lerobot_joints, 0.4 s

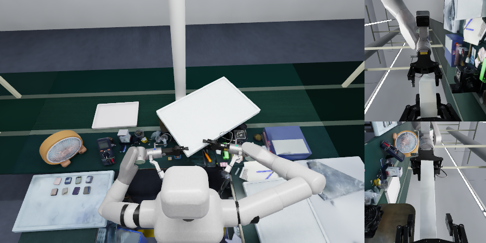R joints -64 110 33 -107 -29 -35 -44, 374 -111 310, 22 98 0, -1 0 100, 57. L joints -14 40 19 -114 22 -49 -31, 341 -2 307, 9 -100 -1, 0 1 -100, 25. Camera -119 5 1295, 55 1 -83, -2 -100 -2
{"right_j1.pos": -64.3, "right_j2.pos": 110.2, "right_j3.pos": 33.2, "right_j4.pos": -107.3, "right_j5.pos": -29.2, "right_j6.pos": -34.8, "right_j7.pos": -44.2, "right_grip.pos": 82, "left_j1.pos": -13.6, "left_j2.pos": 39.6, "left_j3.pos": 18.6, "left_j4.pos": -114.2, "left_j5.pos": 22.3, "left_j6.pos": -48.8, "left_j7.pos": -30.7, "left_grip.pos": 35}

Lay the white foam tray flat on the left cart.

{"right_j1.pos": -61.7, "right_j2.pos": 103.3, "right_j3.pos": 31.7, "right_j4.pos": -108.5, "right_j5.pos": -33.7, "right_j6.pos": -38.9, "right_j7.pos": -43.4, "right_grip.pos": 82, "left_j1.pos": -13.6, "left_j2.pos": 39.6, "left_j3.pos": 18.5, "left_j4.pos": -114.2, "left_j5.pos": 22.2, "left_j6.pos": -48.8, "left_j7.pos": -30.5, "left_grip.pos": 0}
